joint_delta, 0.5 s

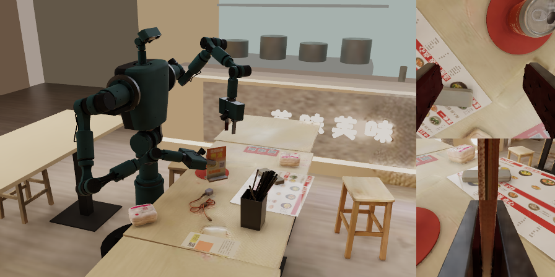R joints 107 -65 29 113 -9 -32 -142, 398 -116 151, 66 68 -31, 71 -70 -1, 3. L joints -45 108 62 -64 7 -70 -86, 429 50 257, -3 -2 -100, -79 61 1, 50. Camera 951 -1672 868, -32 88 -34, 94 35 0

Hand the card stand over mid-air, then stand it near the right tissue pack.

R285544695536359540562497 L470477486433510534492500
